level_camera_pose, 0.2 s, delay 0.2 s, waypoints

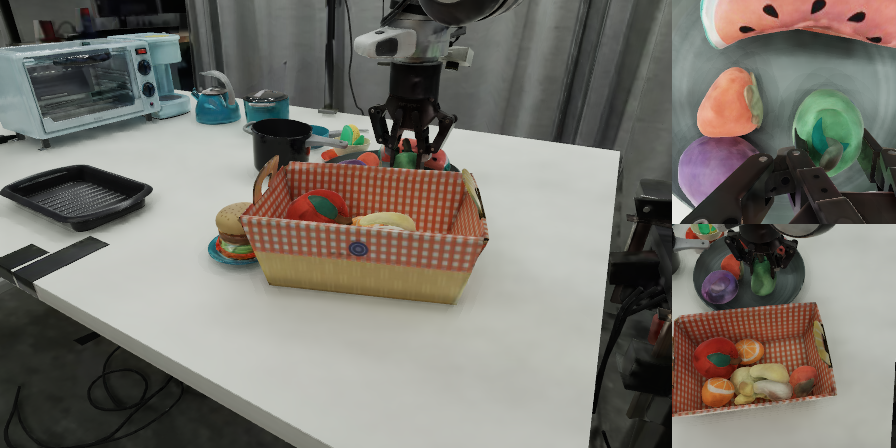R 113 254 675, -2 100 0, 87 2 -49, 40. Camera 316, 0 47 88, 100 1 0
R528564419498600500587502451040

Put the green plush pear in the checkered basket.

R528540418500600500588500452000
